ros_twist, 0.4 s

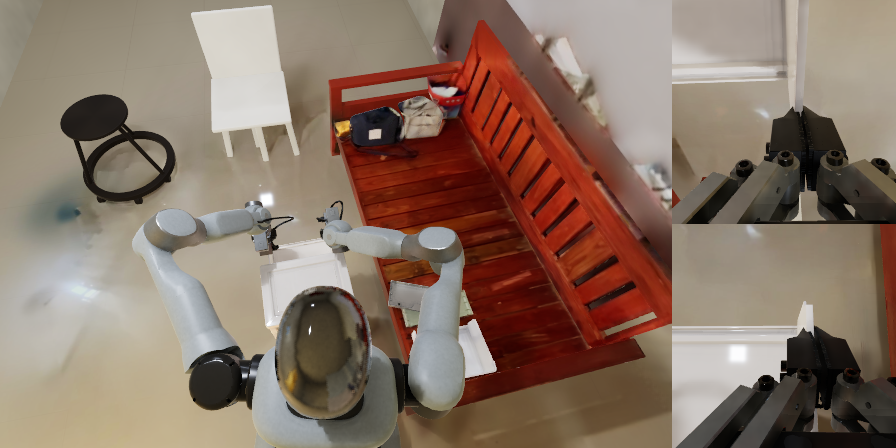R 621 18 239, 50 11 -86, 22 -98 0, 4. L 564 264 241, 22 5 -97, -22 98 0, 4. Camera -92 -18 1522, 50 1 -86, 3 -100 1

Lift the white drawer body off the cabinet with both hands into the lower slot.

right_twist: {linear: {x: -0.112, y: -0.026, z: -0.004}, angular: {x: -0.13, y: 0.55, z: -0.01}}
right_gripper: {position: 0.000}
left_twist: {linear: {x: -0.112, y: -0.025, z: -0.004}, angular: {x: -0.10, y: 0.44, z: 0.00}}
left_gripper: {position: 0.000}
